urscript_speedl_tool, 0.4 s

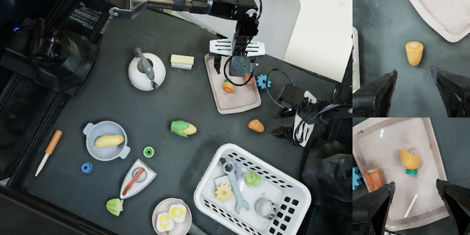R 172 693 278, 0 94 -35, -100 3 8, 57. L 293 681 105, -46 89 1, 43 21 88, 48. Camera 756, 1 98 18, 100 -1 0

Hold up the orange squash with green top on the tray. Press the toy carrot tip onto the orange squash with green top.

speedl(in_tool([0.021, -0.001, 0.109, -0.04, -0.17, -0.08]), a=5) # right
rq_move(18) # right
speedl(in_tool([-0.019, 0.002, 0.117, -0.04, -0.08, 0.05]), a=5) # left
rq_move(34) # left
